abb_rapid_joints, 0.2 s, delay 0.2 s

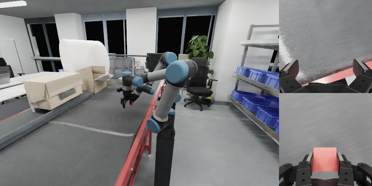R joints -160 -78 137 -172 -109 36, 427 -87 70, 47 -18 -87, -35 -94 1, 34. L joints -209 -109 128 -109 -90 -9, 356 252 192, 0 -1 -100, -34 -94 1, 85. Camera -24 1265 701, 24 -91 -34, -97 -26 0
T_ROB_R: MoveAbsJ [-159.9,-78.4,137.2,-172.3,-109.1,36.5], vmax, fine, tool0;
T_ROB_R: g_MoveTo 33.7;
T_ROB_L: MoveAbsJ [-208.9,-108.9,127.9,-109.3,-90.4,-9.0], vmax, fine, tool0;
T_ROB_L: g_MoveTo 84.8;

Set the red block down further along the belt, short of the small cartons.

T_ROB_R: MoveAbsJ [-184.0,-100.6,143.1,-160.6,-100.7,19.1], vmax, fine, tool0;
T_ROB_R: g_MoveTo 0.4;
T_ROB_L: g_MoveTo 85.0;
